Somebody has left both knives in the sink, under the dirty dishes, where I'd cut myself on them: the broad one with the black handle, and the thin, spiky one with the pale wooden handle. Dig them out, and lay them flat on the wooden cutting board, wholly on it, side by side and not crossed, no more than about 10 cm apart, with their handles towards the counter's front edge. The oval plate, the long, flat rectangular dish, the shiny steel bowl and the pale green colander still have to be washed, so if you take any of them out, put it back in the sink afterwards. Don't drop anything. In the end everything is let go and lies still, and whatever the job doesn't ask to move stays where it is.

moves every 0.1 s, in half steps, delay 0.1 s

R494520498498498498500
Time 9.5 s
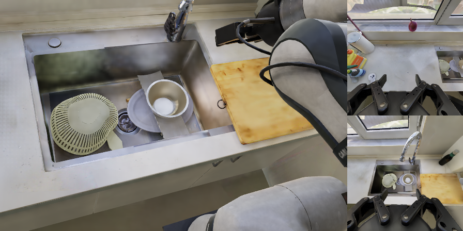C558 R564618363484588544595501532089e603569218 L374617302486588546595499531089e440567166

R486538499
R470584495494492496500
R454620496490488494500
R440652494488486490495
R434668495486484491495
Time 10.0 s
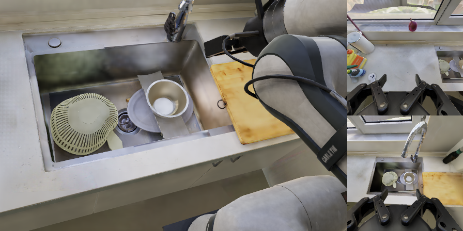C558 R560629362483590541594502535088e603567221 L374617302486588546595499531089e440567166

R434676495486484489494
R434678495484484489500
R434678497484484489500
R432680497482484489500
R432688495482486489495
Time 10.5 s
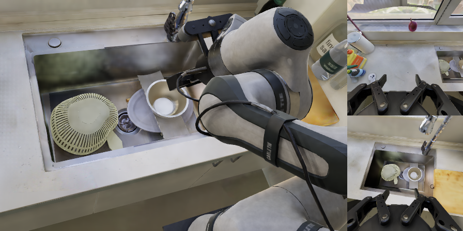C558 R548659361484594532589499545081e599552241 L374617302486588546595499531089e440567166

R434698491482486489495
R436700488482486489495
R434698493480486489500
R432696501479486487500
R430698513481484487500
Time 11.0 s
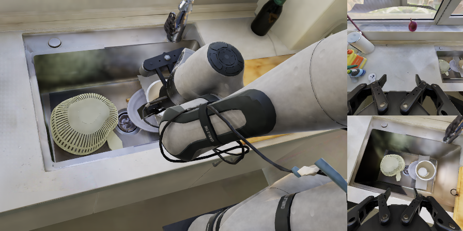C558 R537691356487597521585500553075e580542282 L374617302486588546595499531089e440567166

R435704520486482489495
R443710524488482492495
R453710528492482496495
R457708528494480498500
R463688527496482500500
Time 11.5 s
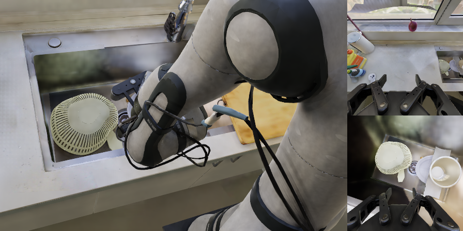C558 R528723357491599512579499562069e554558318 L374617302486588546595499531089e440567166

R465668525498482500500
R469630525498486502500
R473598523500488502500
R479558521500492502500
R483530517502494502500
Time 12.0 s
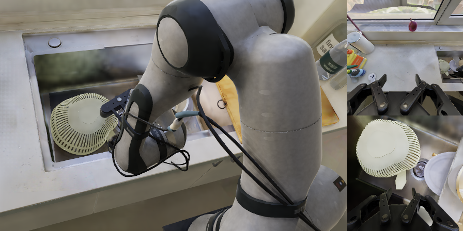C558 R524749359492599509574500567068e542581336 L374617302486588546595499531089e440567166

R486512513502494502500
R488502510502494502500
R490500506
R490500506
R492500504
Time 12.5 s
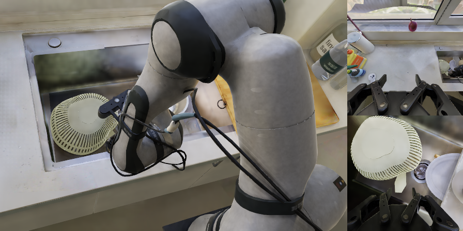C558 R523752360491599509573500568068e541585337 L374617302486588546595499531089e440567166

R496500502
hold
hold
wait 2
R492520498
R484540499500496502500
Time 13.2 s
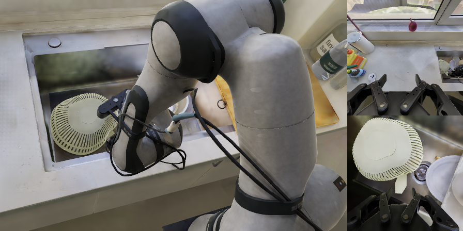C558 R522752360491599510572500570068e541586338 L374617302486588546595499531089e440567166

R482556499500496500496
R482568501
R486568505
R488562506
R494544508
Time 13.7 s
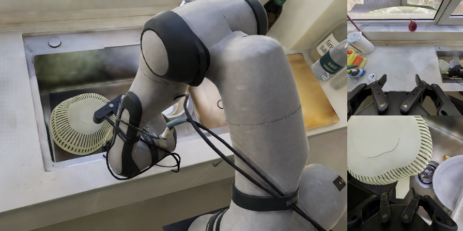C558 R520760360490599509570501571064e539593340 L374617302486588546595499531089e440567166

R496526508
R498512508502500500460
R500502506502500500460
R500498506500500500460
R502498504500500500460
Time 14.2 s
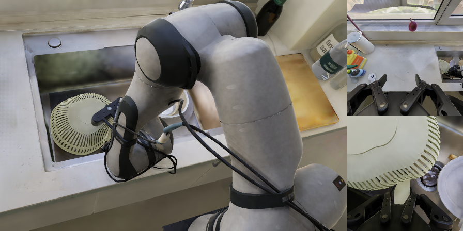C558 R519765360490599509570501571049e537598341 L374617302486588546595499531089e440567166

R502498504500500500460
R502498504500500500460
R502498504500500500460
R502498502
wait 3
R504482502
R506466504
R506448504
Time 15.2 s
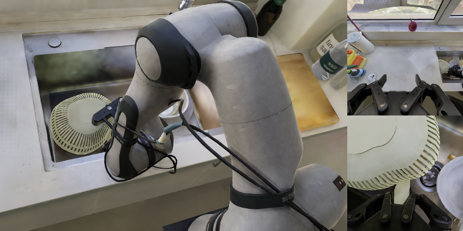C558 R519765361490599509570501571048e538598341 L374617302486588546595499531089e440567166

R508432502
R512426496
R514426489
R514442487
R511458486
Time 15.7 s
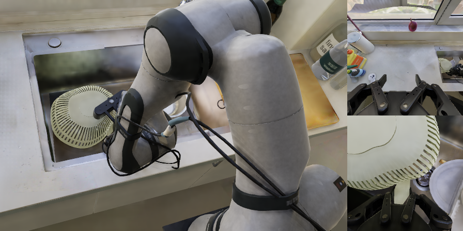C558 R519757363489599511570500571048e540591340 L374617302486588546595499531089e440567166

R509472484
R507482484
R505486486
R504488490
R500488494
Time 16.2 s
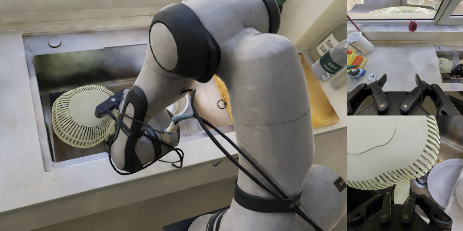C558 R520754362490599510570500571048e541587339 L374617302486588546595499531089e440567166

R500492498
R498496498
hold
R498504500
R498504500
